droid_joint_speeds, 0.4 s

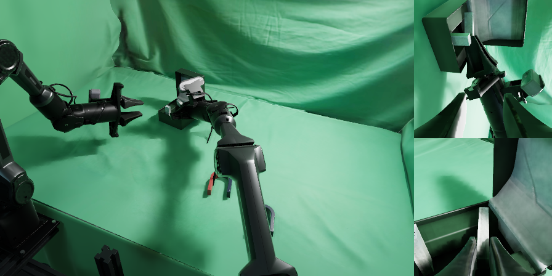R joints 32 161 -141 72 24 -81, 553 161 50, 51 77 -38, 84 -55 0, 10. L joints 7 95 -29 40 -54 -105, 392 230 115, 87 -43 -25, 22 -11 97, 30. Camera -304 -330 655, 72 35 -60, 44 -90 1

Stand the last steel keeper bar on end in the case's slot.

[-0.06, -0.28, 0.32, 0.12, 0.07, -0.13, 1.00, -0.03, 0.03, -0.05, -0.03, 0.02, 0.00, 0.69]
